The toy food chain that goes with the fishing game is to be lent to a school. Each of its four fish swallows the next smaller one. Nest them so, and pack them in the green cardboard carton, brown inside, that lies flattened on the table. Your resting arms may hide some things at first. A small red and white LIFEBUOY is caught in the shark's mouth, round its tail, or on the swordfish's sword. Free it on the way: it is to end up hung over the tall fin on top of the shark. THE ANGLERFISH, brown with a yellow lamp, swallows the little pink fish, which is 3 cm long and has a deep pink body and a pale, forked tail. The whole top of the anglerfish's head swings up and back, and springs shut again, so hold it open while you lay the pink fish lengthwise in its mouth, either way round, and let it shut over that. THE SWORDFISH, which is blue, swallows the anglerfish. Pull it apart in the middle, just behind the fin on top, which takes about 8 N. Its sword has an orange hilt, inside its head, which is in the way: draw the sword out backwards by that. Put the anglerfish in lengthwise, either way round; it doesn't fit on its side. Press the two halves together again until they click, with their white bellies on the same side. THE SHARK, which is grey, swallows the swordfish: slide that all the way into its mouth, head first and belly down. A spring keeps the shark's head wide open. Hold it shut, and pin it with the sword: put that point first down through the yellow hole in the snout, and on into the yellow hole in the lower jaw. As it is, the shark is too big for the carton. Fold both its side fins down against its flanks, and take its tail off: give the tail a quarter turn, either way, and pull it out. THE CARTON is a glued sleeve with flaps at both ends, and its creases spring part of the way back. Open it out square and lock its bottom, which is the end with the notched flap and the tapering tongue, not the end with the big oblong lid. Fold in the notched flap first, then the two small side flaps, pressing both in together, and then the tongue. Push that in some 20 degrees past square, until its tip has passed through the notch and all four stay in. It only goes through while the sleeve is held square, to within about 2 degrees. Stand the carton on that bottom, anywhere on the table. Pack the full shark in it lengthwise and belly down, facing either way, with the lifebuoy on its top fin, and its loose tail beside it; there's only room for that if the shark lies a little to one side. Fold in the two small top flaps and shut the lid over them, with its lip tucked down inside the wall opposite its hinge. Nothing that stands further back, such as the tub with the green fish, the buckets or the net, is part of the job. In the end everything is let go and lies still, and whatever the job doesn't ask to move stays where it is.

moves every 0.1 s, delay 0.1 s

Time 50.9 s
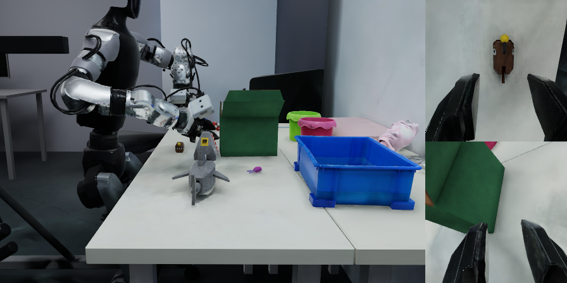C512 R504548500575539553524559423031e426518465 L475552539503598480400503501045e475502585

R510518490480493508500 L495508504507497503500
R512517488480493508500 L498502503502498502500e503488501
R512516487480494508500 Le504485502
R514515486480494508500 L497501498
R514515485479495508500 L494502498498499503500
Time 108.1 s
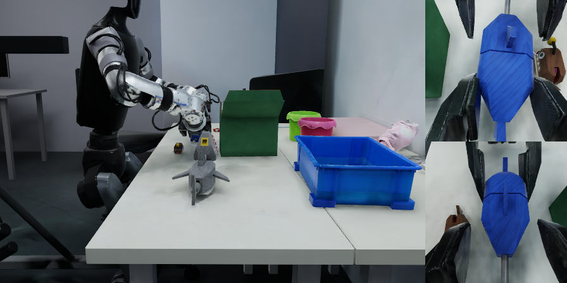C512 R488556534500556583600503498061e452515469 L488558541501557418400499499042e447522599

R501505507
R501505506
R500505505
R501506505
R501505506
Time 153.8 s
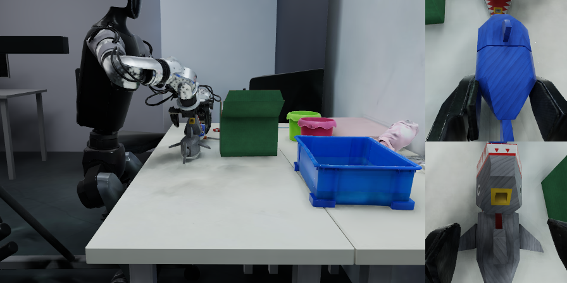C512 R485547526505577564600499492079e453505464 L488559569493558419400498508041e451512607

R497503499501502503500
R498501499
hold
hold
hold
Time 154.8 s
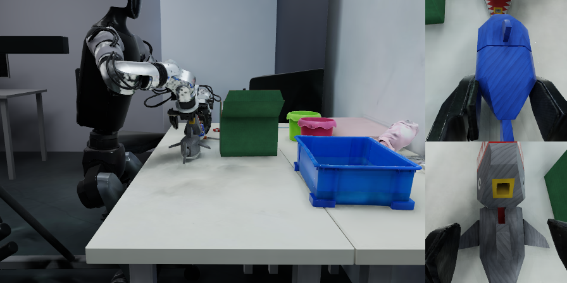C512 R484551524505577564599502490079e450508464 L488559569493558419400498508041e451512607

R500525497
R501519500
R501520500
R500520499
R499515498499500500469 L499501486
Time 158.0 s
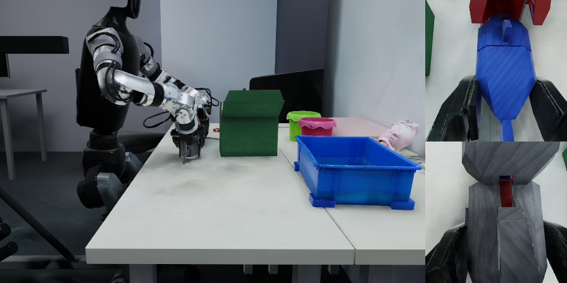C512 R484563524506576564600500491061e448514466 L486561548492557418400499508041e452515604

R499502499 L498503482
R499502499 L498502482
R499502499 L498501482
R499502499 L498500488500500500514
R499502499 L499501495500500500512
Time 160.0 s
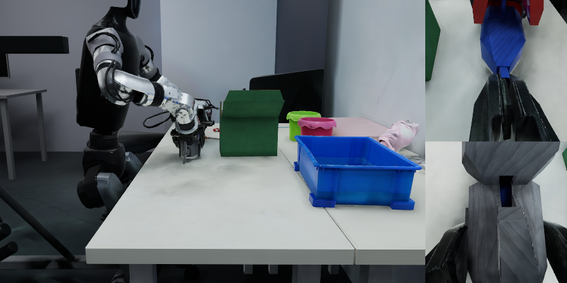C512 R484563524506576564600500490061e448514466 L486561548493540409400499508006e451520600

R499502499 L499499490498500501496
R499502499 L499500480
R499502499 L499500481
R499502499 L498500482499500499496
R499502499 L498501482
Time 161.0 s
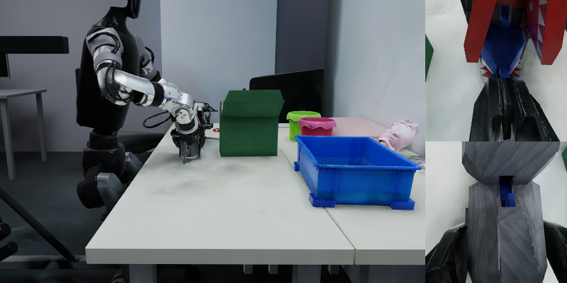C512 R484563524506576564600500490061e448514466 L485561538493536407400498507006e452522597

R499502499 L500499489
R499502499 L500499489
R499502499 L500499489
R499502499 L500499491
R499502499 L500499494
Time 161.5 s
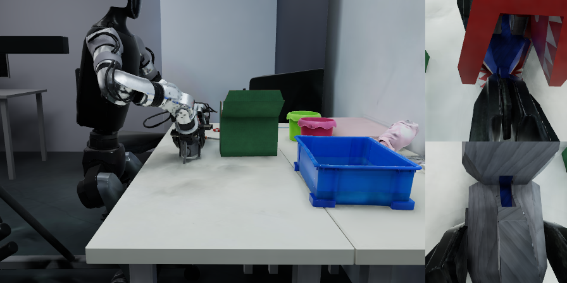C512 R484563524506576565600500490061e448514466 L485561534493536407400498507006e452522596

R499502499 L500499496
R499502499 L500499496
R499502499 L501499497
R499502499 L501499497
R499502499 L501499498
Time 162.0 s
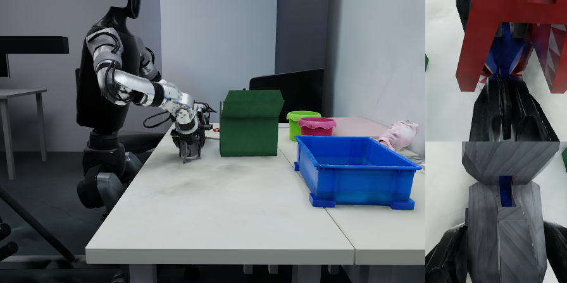C512 R484563524506576565600500490061e448514466 L485561533493537407400499507006e452523595

R499502499 L500499498
R499502499
R499502499499500501515 L500499499500500500514
R499502499499500501515 L500500500500500500510
R498488500500500500511 L500499517501501501506
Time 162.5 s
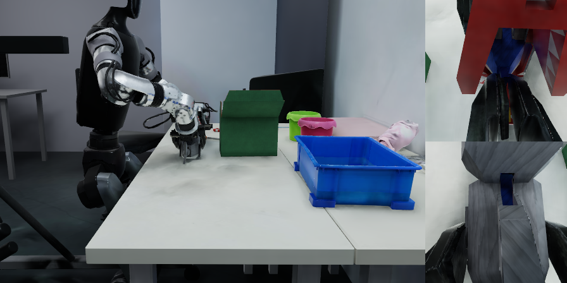C512 R484564523506577564599501490068e448513466 L485561533494537407400500506011e452522596

R499474501 L501500535502501501500
R499464503 L503496547504500501500
R500461504 L503493551505499501500
R500455498506498500460 L502494542510508493515
R499449492511498500460 L500496531514517485515
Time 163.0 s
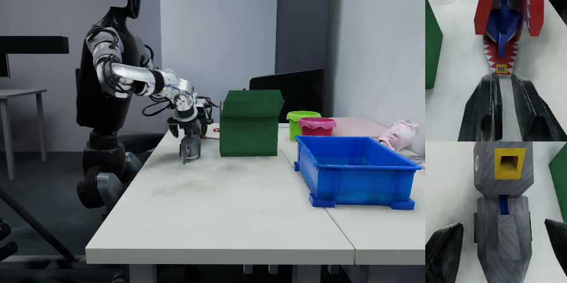C512 R484553523507577564599500489068e448509463 L487559548493542409400501508018e452518601

R500463494509498499469 L500502527519523481509
R500478502507498498488 L497506530521524481500
R501491504503498499500 L497506530520525482500
R501495502 L497506532520525482500
R501496501 L498505531520526482500
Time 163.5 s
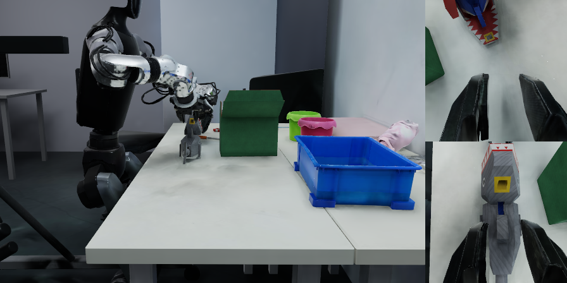C512 R484543521506572570600501491030e446504460 L487557558480566427413523544030e456512604

R501497501 L499504532520526481500
R501498500 L499503532519527481500
L499503532519527482500
L500502531518527482500
L501502532518527482500
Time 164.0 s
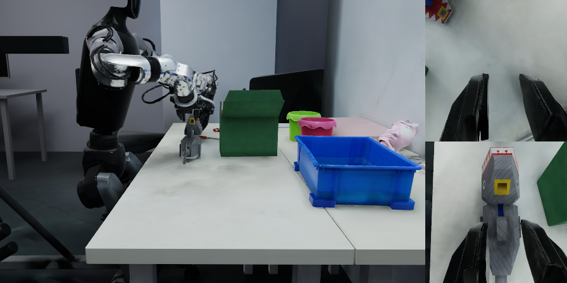C512 R484542521506571570600501491030e446504460 L487558569479587456448528580030e459506605

L502501532517528481500
L503500532516528480500
L504500533516528480500
L504500533515528480500
L505500534515528480500
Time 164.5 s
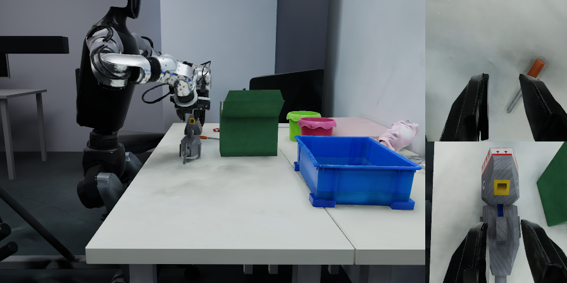C512 R484542521506571570600501491030e446504460 L488559580493598483495517598030e457503608

L506499536515528479500
L506498526511517485500e487492510
L507496518507507491500e494490506
L505498509503500497500
L501502506
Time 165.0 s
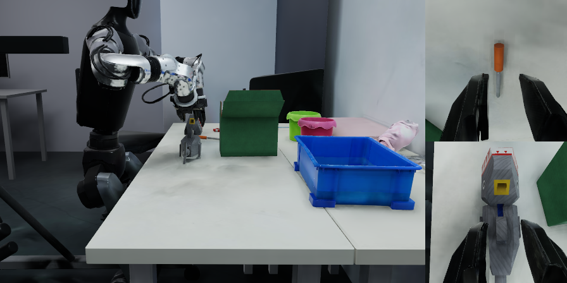C512 R484542521506571570600501491030e446504460 L489558589511599494527503596030e452501611

L501501508503498500500
L501501508502497500500
L501500507502497500500
L501500505
L500500503
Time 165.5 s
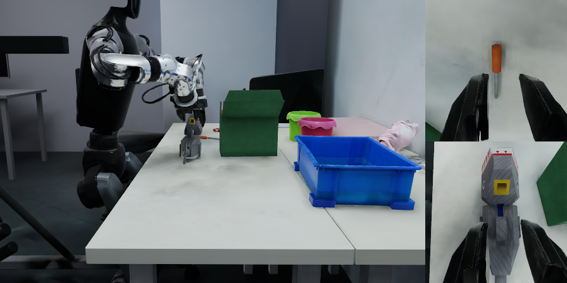C512 R484542521506571570600501491030e446504460 L489558590511599495526502596030e452501611

hold
hold
hold
hold
R500500500500500500469 L501513495500499500491
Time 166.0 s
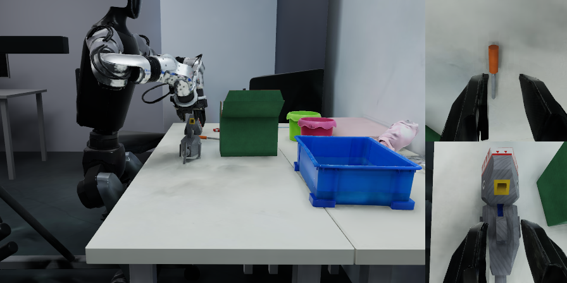C512 R484542521506571570600501491030e446504460 L489559590511599496526501597030e452501611

R500500500500500500469 L502525491500498500490
R500504505500501500484 L503526494501498500494
R500508510 L502519498
R500512512 L502514501
R500514512499501500500 L501514500
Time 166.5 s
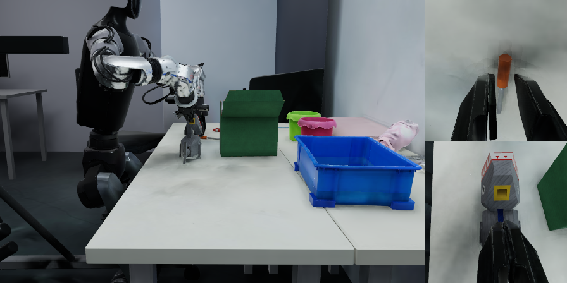C512 R484543523506570571600501491000e447505461 L490566588511599496523502597021e453506609

R501512516 L501510500501501500480
R502509520 L500505501501501500480
R501506514 L499504500500501500491
R500509511 L498503500501501500491
R500511510497500500500 L498503500501501500491
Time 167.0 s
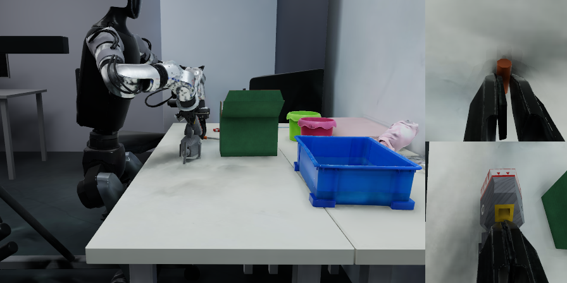C512 R485546530506570571599501490000e451510466 L490568588511599495523502597010e453507608

R500511512 L497504499
R501512507497501500500 L497504499
R500512505 L498503499
R500512503 L497503499
R500510502 L497504500
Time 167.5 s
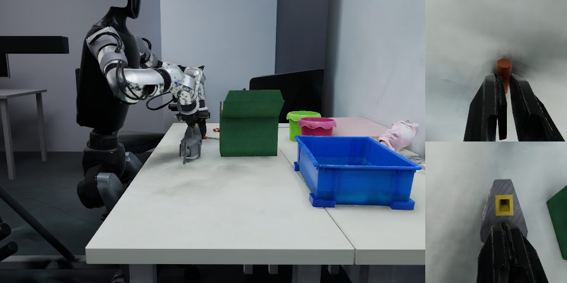C512 R485550534506571570599501489000e453513469 L491568588512599495523502597010e453507609

R499508502 L498503499
R499508501 L498503499
R499509500 L497504500
R499510500 L497504499
R498508500 L498503499
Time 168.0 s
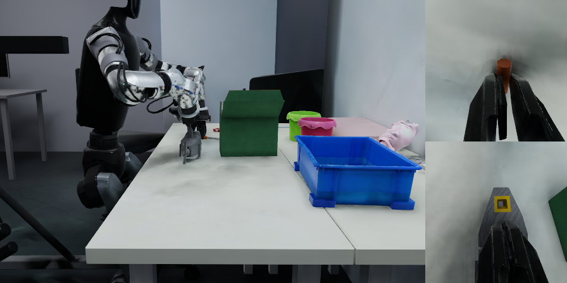C512 R486552535507571570599501489000e453514469 L491568588512599495523502597010e453507609

R498505500 L498503500
R498504500 L497504499
R498504500 L497504499
R498504500 L498503500
R498504500 L497503499
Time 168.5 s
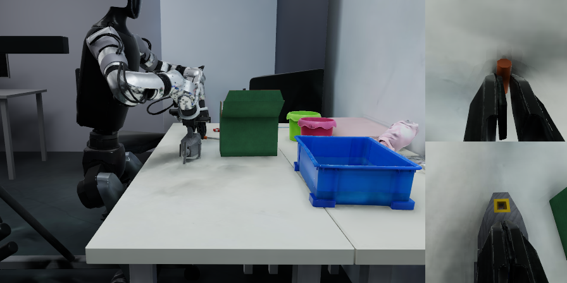C512 R486553535507571570599501489000e453514470 L491568588512599495523502597010e453507609

R498503500 L497504499
R498502499 L498503499
R499501499 L497504499
L497504500
L498503499
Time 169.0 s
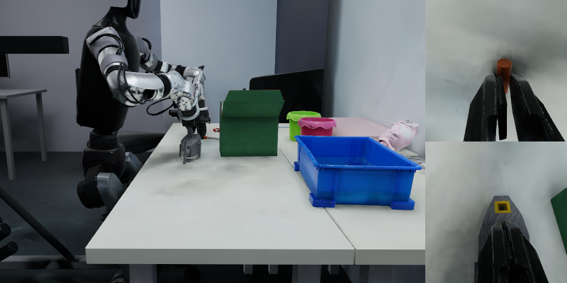C512 R485554535507572569599500489000e453514470 L491568588512599495523502597010e453507609

L498483499
L497463500
L496463484492492506491
L495475471485483511491
L493486466480476515491
L492489468479474517491
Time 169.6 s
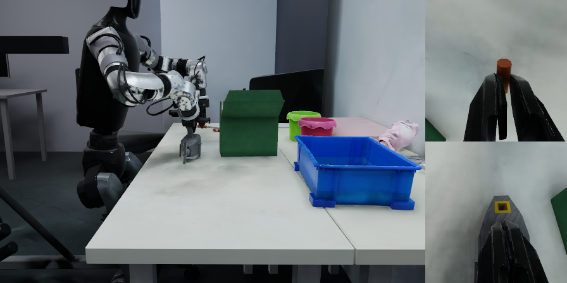C512 R485554535507572569599500489000e453514470 L490557584506599490510510599010e454502610

L494488469479474516491
L496487471479474516491
L496485471478474516491
L496485473478475517491
L496485474478476516491
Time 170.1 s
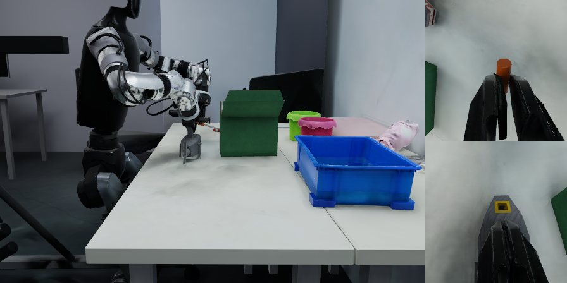C512 R485554535507572569599500489000e453514470 L488553573493593463470533589010e455502610

L497484474477476516491
L497483475477476516491
L500480473476477516491
L500479475476477516491
L500479476476477516491
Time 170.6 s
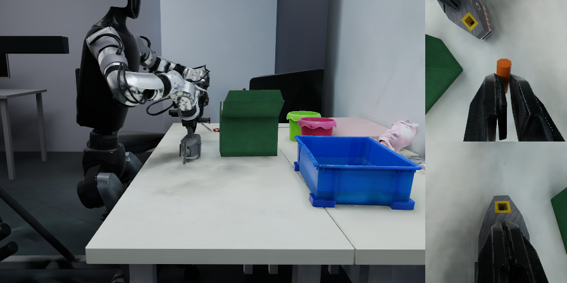C512 R485554535507572569599500489000e453514470 L486547563492572431428544554010e450503612

L499478477476477516491
L500477477476478516491
L500477478476478516491
L500478479477478517491
L499478480477478517491
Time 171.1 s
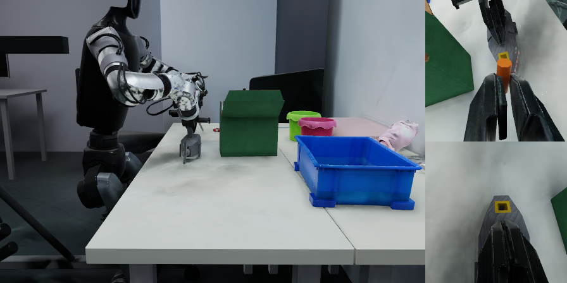C512 R485554535507572569599500489000e453514470 L485540554506544410406532510010e443504614

L498477480477479517491
L498477481477479518491
L498477482478479518491
L503485474485486512491
L508493465492494505491
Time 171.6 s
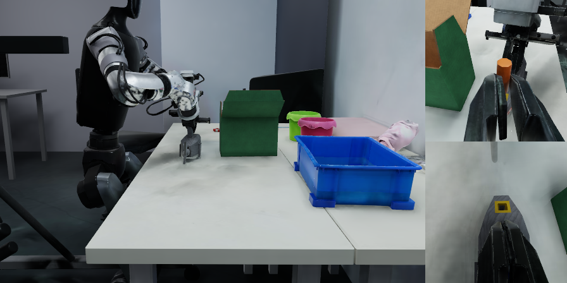C512 R485554535507572569599500489000e453514470 L484533547529520406404503471010e437505615

L505507473
L498520487
L497517497
L497507498
L497500497
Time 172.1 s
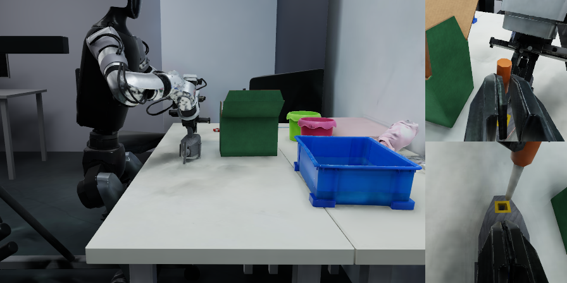C512 R485554535507572569599500489000e453514470 L487536540532517407406498467010e440511611

L497498497
L496499497
L497498496
L497498497
L498499498
L499498498
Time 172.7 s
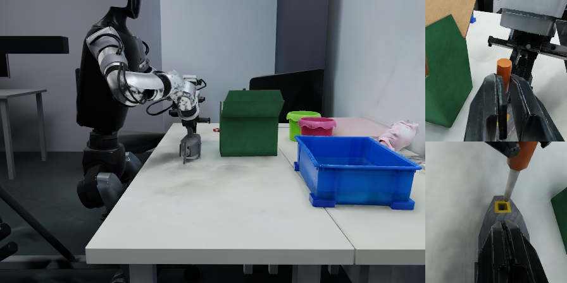C512 R485554535507572569599500489000e453514470 L487536540532517407405498468010e439512611

hold
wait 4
L499501500
L498501499
L498503499
L498505500
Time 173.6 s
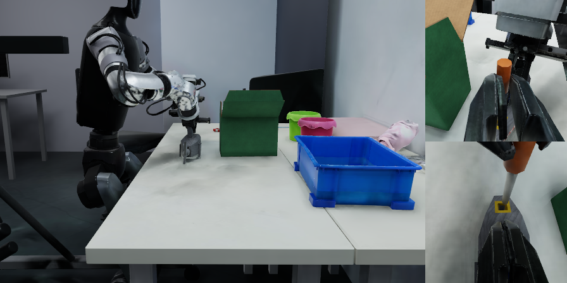C512 R485554535507572569599500489000e453514470 L486535539531516406405499469010e439512611

L500507501
L501509502
L500509502
L500509502
L499509502502499501491
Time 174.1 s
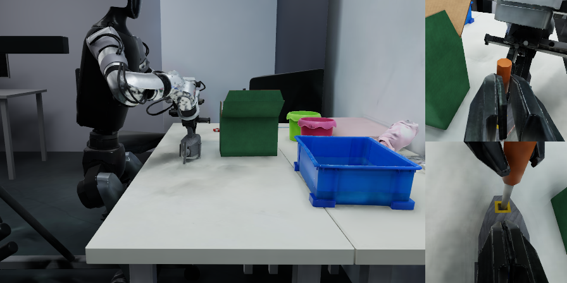C512 R485554535507572569599500489000e453514470 L486538539531515406405499468010e439513610

L499509503
L499509503
L500510503
L500511502
L500512502
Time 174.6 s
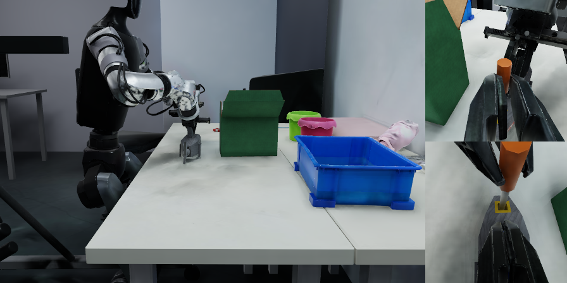C512 R485554535507572569599500489000e453514470 L486540539531516406405499468010e439515609

L500513502
L500512503
L500512503
L499512502
L500512502
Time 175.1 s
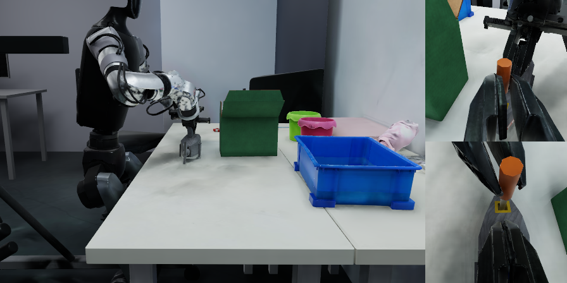C512 R485554535507572569599500489000e453514470 L486544539531516406405499468010e439517608

L500512503
L500512503
L500512503
L500512503
L499512502
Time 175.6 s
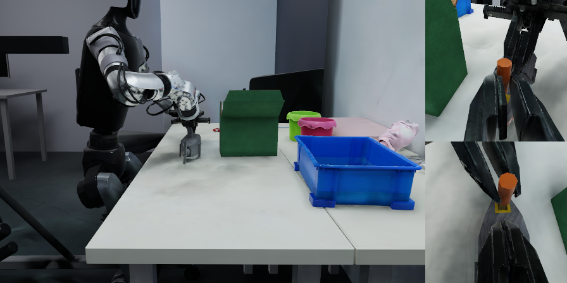C512 R485554535507572569599500489000e453514470 L486547539531515406405499468010e438519606

L499511502502499502491
L499508502
L499505502
L499505502
L499505502
L499505502
L499505502
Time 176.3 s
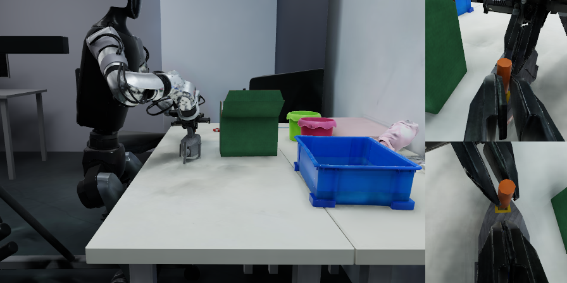C512 R485554535507572569599501489000e453514470 L486549539532516406405499468010e438520605

L499504502
L499504502
L499503502
L500503502
L500503502
L500502502
L500502501
R499478500 L500501501501500500514
R499456500 L500502501501500501511
R493448487504509502530 L499484503500500500522
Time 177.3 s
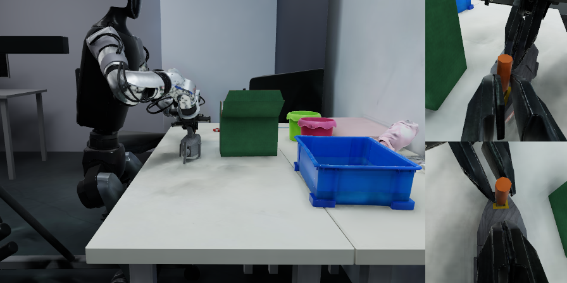C512 R486551534508574567599500488000e452513468 L485551540532519407405498467016e439519606

R487453473507519504530 L499458501495501496515
R482467458513515503521 L504445493501504497509
R483471457520505498500 L510441481507507498500
R488481455518488491500 L505453473516510500500
R497485455514476482500 L495468471521511503500
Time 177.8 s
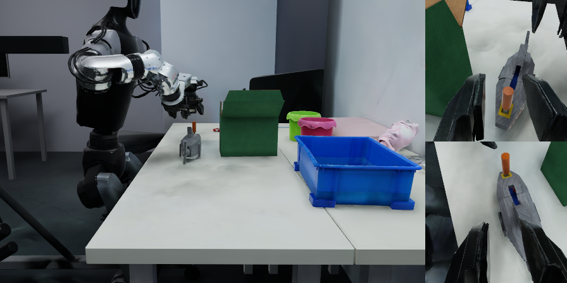C512 R477540516513566574595514471029e436505458 L487537539527528408404503473035e444509611

R502491468506480484500 L489489473525511504500
R502496484502489490500 L484506476527512506500
R501496498501496496500 L485519477528512507500
R501496501501498497500 L488524477529512506500
R500497501 L494526475528513506500
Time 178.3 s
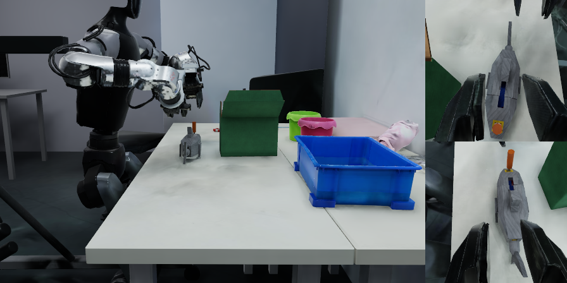C512 R477537507507558581599503490029e429503457 L484534526508562422400505494035e463502603

R500497501 L501530478530512505500
R500498501 L504519487519507503500
L507509497509502500500
L506500501
L503495496
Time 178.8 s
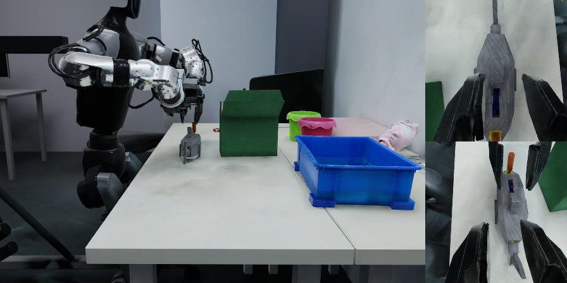C512 R477537507507558581600501491029e429503457 L483543520494583444400498508035e475500586

L503493494498501498500
L503493494498501498500
L503493494
L502495496
L501496497
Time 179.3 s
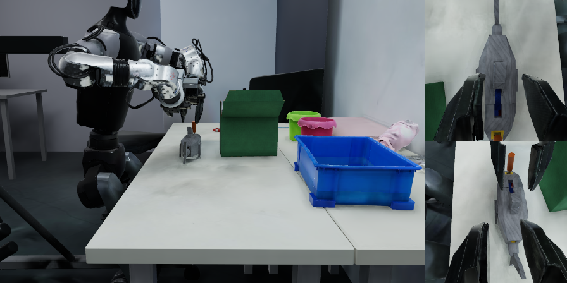C512 R477537507507558581600501491029e429503457 L483543520494583444400499509035e476499585

L500498499
hold
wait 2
L500509499500499500500
L499518499
L500525499500498500500
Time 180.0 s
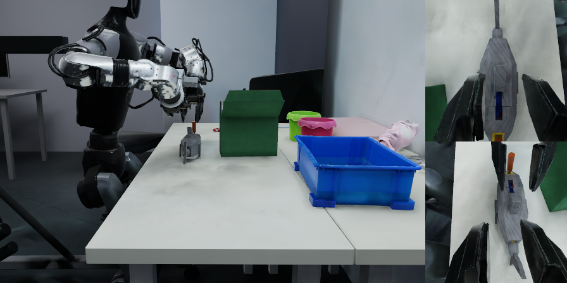C512 R477537507507558581600501491029e429503457 L483543519494582443400499509035e476500585

L501527500
L501518500500499499465
L501509501500499499465
L500503501500499500479
L500503501501500500489
